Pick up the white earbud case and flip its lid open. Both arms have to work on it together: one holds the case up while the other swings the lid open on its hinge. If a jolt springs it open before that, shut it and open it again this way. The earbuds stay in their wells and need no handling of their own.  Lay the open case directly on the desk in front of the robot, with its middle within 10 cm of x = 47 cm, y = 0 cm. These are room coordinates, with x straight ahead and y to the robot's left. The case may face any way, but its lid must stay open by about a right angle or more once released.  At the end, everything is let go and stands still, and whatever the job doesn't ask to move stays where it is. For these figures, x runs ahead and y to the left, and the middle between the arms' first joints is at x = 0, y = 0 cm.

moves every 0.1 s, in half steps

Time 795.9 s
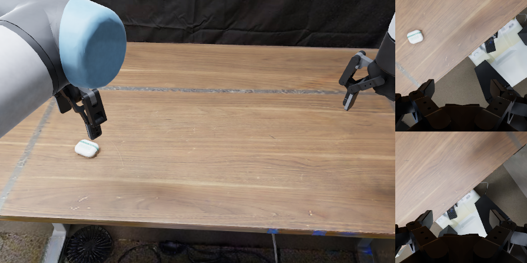C546 R571605357499600500572501430085 L446608360498600497572500430085

L496512508
L491524519500496500500
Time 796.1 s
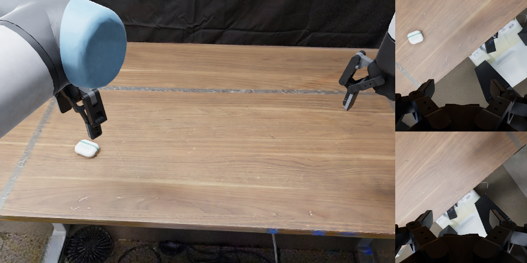C546 R571605357499600500572501430085 L446609361498600498572500431085

L478558541500490500500
L467582560500486500500
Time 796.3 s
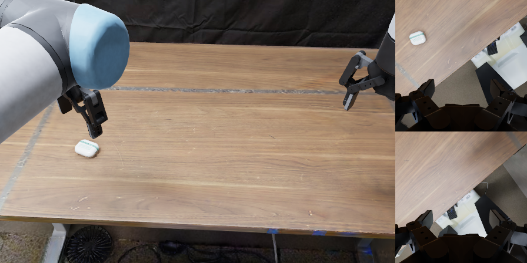C546 R571605357499600500572501430085 L445614365498600498574500433085

L457614581500482500500
L451626589500480500500
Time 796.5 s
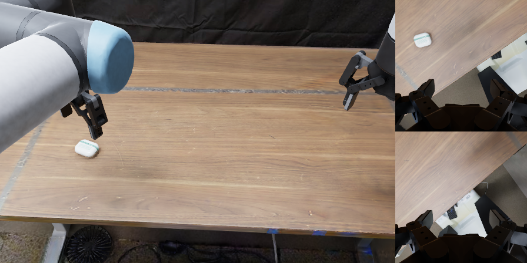C546 R571605357499600500572501430085 L441624373498600499578500437085

L447636593500478500500
L447634593500478498500
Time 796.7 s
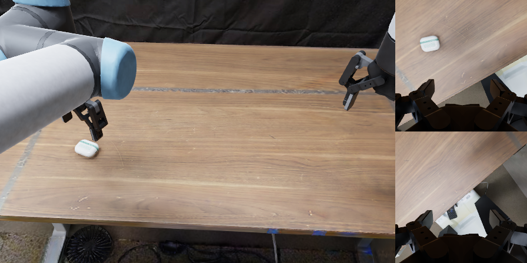C546 R571605357499600500572501430085 L436635382499600499582500443085

L447636593500478498500
L447636591500478498500
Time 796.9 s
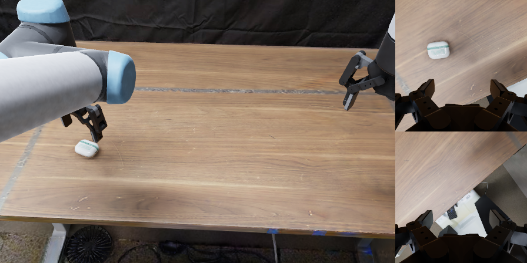C546 R571605357499600500572501430085 L432647391500600499586500449085

L453624585500480500500
L458608576500482500500
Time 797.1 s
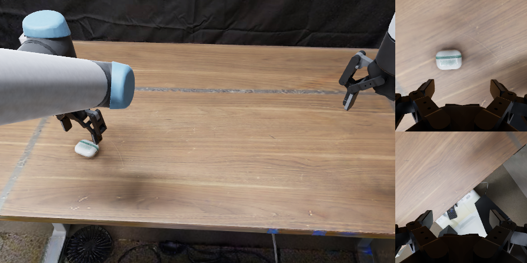C546 R571605357499600500572501430085 L428658399500600500589500454085

L471576554500486500500
L478552535500490500500
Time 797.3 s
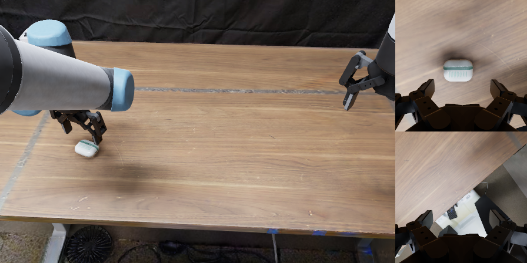C546 R571605357499600500572501430085 L425665404500600500591500458085

L491524513
L494512504
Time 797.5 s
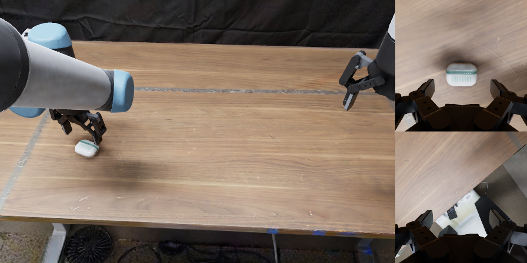C546 R571605357499600500572501430085 L424667405500600500591500459085

hold
L498502496
L498502496
L498502496
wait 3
L500512496
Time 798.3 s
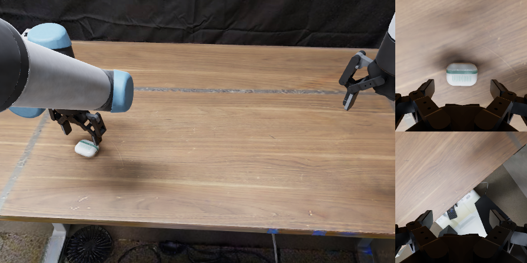C546 R571605357499600500572501430085 L424667405500600500591500459085

L498524496
L498542496
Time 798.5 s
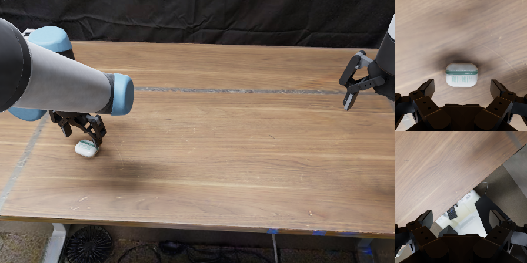C546 R571605357499600500572501430085 L424669404500600500591500459085

L496550494
L498544494
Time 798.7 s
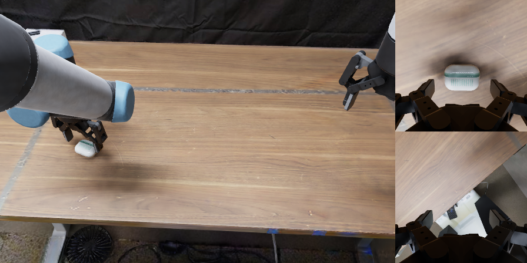C546 R571605357499600500572501430085 L424674404500600500591500459085

L498532496
L500518500
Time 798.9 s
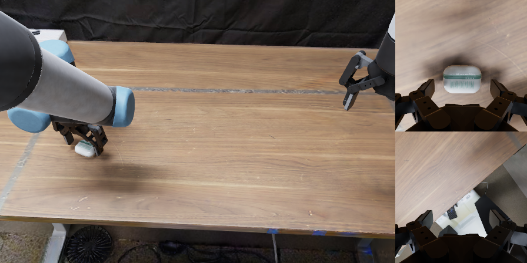C546 R571605357499600500572501430085 L424676404500600500591500459085

L500514500
L500508500500502500481
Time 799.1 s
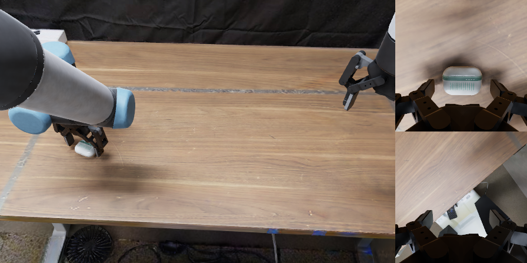C546 R571605357499600500572501430085 L424677404500600500591500459084

L500506498500502500481
L500502498500500500474
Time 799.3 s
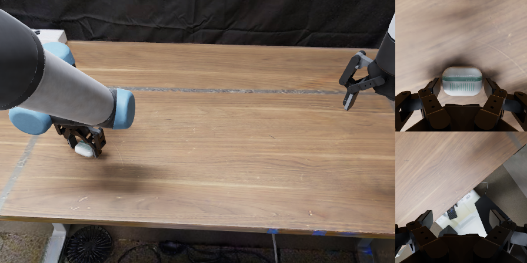C546 R571605357499600500572501430085 L424677404500600500591500458066

L500500498500500500489
L500500500500500500460
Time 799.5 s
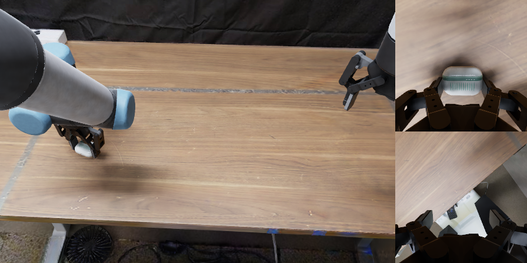C546 R571605357499600500572501430085 L424677404500600500591500459057

L500498500500500500460
L500498500500500500460
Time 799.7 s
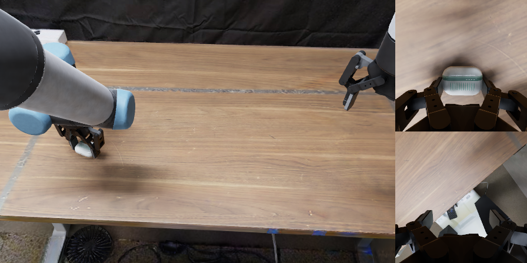C546 R571605357499600500572501430085 L424677404500600500591500459057

L500498500500500500460
hold
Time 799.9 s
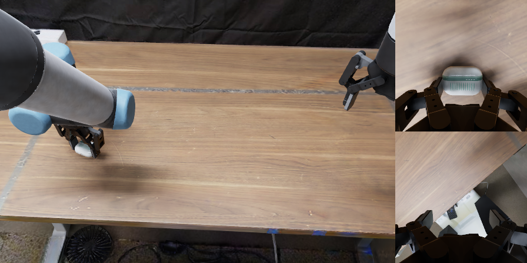C546 R571605357499600500572501430085 L424677404500600500591500458057

hold
R490502507 L500490500
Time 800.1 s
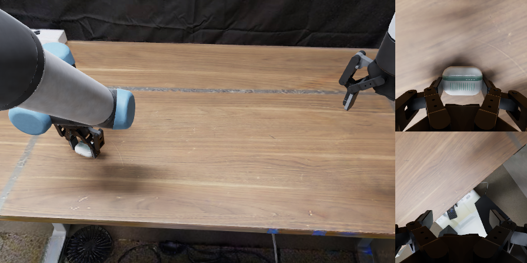C546 R571605357499600500572501430085 L424677404500600500591500459057

R481506513500502500500 L502480500
R452514531498506502500 L522460499508504494490
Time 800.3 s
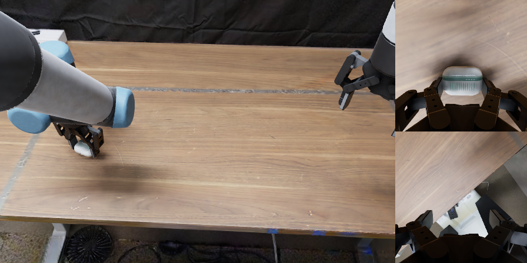C546 R569605358499600500571501430085 L424675403500600500591500458057

R430518544496508504500 L542446498513506487490
R405524559496510506500 L584436493527514476490
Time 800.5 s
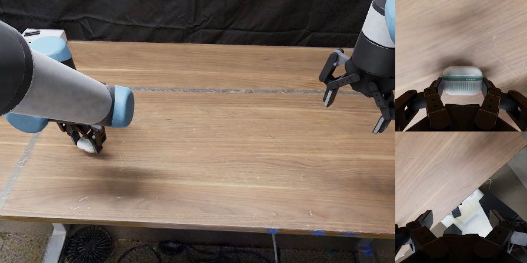C546 R562607363497600498569501428085 L428670403505600505590498456057

R396526566496512504500 L612436490536518470490
R388530570496512504500 L641440484546524461490
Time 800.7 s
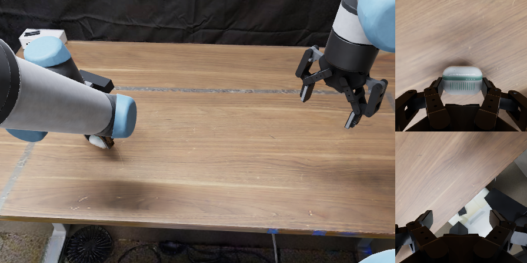C546 R552610369496600497566501425085 L439665402515597516587495451057

R386528571494512504500 L649442482548524459490
R388528570496512506495 L655444479548526457490
